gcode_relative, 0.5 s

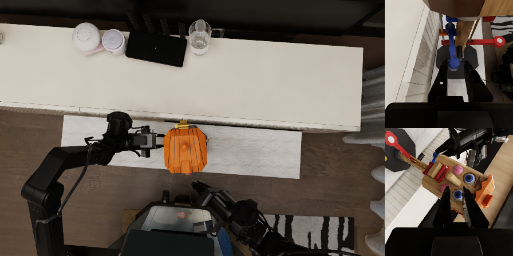R 260 -55 193, 47 70 -54, 11 56 82, 18. L 372 65 30, 9 -86 -49, -99 -10 0, 27. Camera 384 -34 870, 5 1 -100, 8 -100 -1

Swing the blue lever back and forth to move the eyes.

T1 G91 G1 X0.0 Y0.0 Z0.0 A0.0 B0.0 C0.0 S19.0
T2 G91 G1 X-11.1 Y-4.8 Z0.0 A0.0 B0.0 C0.0 S26.0
